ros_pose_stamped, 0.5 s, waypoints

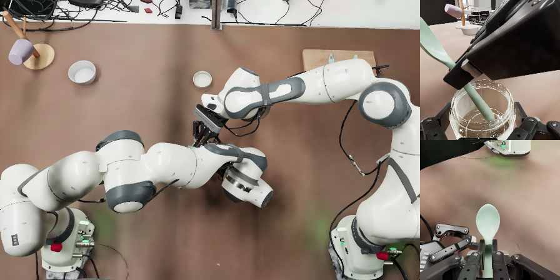R 297 66 104, -53 51 -68, 70 72 0, 12. L 310 50 46, 64 67 -37, 72 -70 -1, 83. Camera -175 9 1277, 39 1 -92, 2 -100 0
right_pose: {position: {x: 0.2968, y: 0.0658, z: 0.1041}, orientation: {x: -0.344, y: -0.849, z: -0.150, w: 0.373}}
right_gripper: {position: 0.0120}
left_pose: {position: {x: 0.3104, y: 0.0503, z: 0.0456}, orientation: {x: -0.764, y: -0.321, z: -0.514, w: 0.221}}
left_gripper: {position: 0.0828}

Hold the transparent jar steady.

right_pose: {position: {x: 0.2993, y: 0.0629, z: 0.0874}, orientation: {x: -0.343, y: -0.850, z: -0.149, w: 0.371}}
right_gripper: {position: 0.0001}
left_pose: {position: {x: 0.3103, y: 0.0500, z: 0.0457}, orientation: {x: -0.763, y: -0.321, z: -0.515, w: 0.221}}
left_gripper: {position: 0.0428}
